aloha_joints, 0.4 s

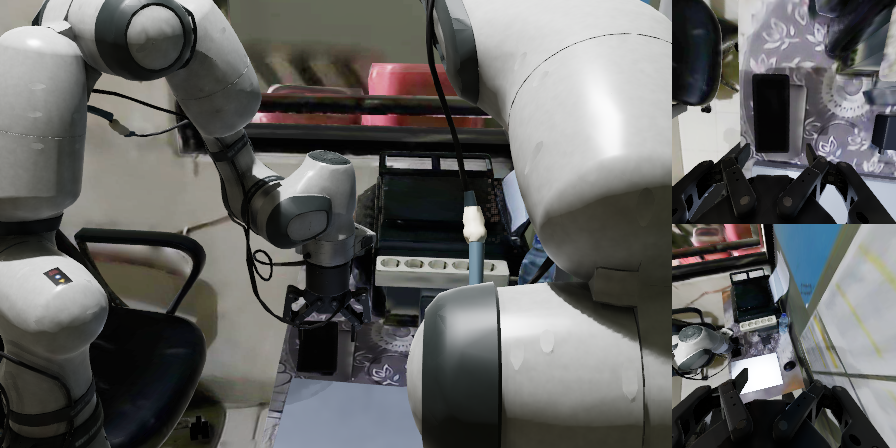R joints 9 -64 4 -138 -3 100 12, 294 -245 556, 46 -2 -89, -1 -100 1, 89. L joints -22 15 -6 -141 7 156 -53, 419 74 54, 1 2 -100, 31 -95 -2, 89. Camera -582 -302 828, 84 30 -45, 34 -94 0
[-0.385, 0.264, -0.108, -2.462, 0.123, 2.716, -0.933, 1.00, 0.164, -1.116, 0.072, -2.400, -0.047, 1.751, 0.201, 0.99]

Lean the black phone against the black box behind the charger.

[-0.350, 0.224, -0.124, -2.519, 0.079, 2.739, -0.876, 1.00, 0.164, -1.116, 0.072, -2.400, -0.047, 1.751, 0.201, 1.00]
